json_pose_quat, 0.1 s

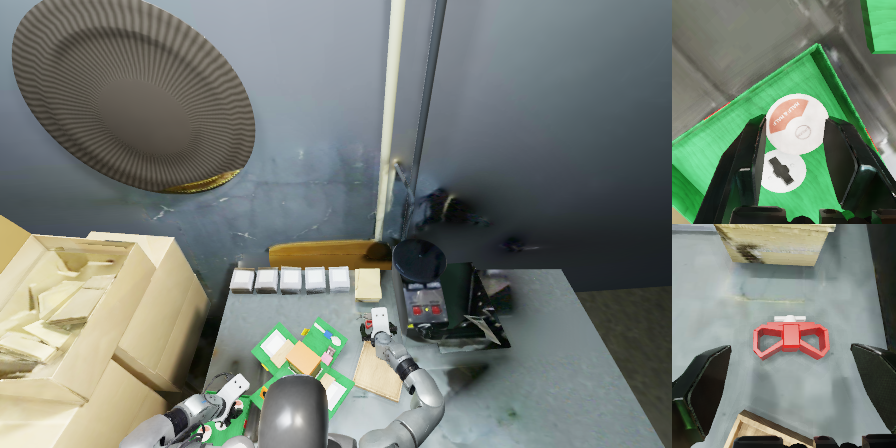R 391 -212 46, 72 0 -70, 0 -100 1, 81. L 164 228 27, 18 -21 -96, -68 -73 3, 34. Camera -50 -46 1071, 66 -4 -75, -4 -100 1
{"right": {"position": [0.391, -0.212, 0.046], "rotation": [0.003, 0.921, 0.002, 0.389], "gripper": 0.081}, "left": {"position": [0.164, 0.228, 0.027], "rotation": [0.067, 0.922, -0.361, 0.124], "gripper": 0.034}}

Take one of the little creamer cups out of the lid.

{"right": {"position": [0.392, -0.212, 0.046], "gripper": 0.082}, "left": {"position": [0.171, 0.232, 0.062], "rotation": [0.062, 0.922, -0.361, 0.124], "gripper": 0.028}}
